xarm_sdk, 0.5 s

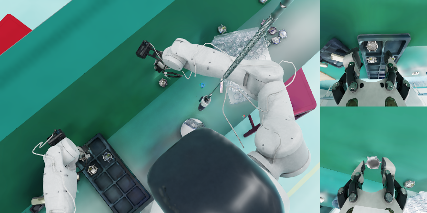R 505 -259 43, 33 12 -94, 34 -94 0, 46. L 413 252 51, 0 -1 -100, -2 -100 1, 65. Camera 184 14 1335, 13 -11 -98, -66 -75 0
right.set_servo_cartesian([504.6, -259.2, 43.3, 180.0, -20.6, 20.1])
right.set_gripper_position(324)
left.set_servo_cartesian([413.4, 251.9, 50.7, 179.6, -0.2, -1.1])
left.set_gripper_position(457)

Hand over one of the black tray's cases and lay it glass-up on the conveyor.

right.set_servo_cartesian([503.2, -260.6, 35.5, 180.0, -20.3, 19.9])
right.set_gripper_position(4)
left.set_servo_cartesian([413.2, 251.0, 44.5, 179.7, -0.2, -1.4])
left.set_gripper_position(459)
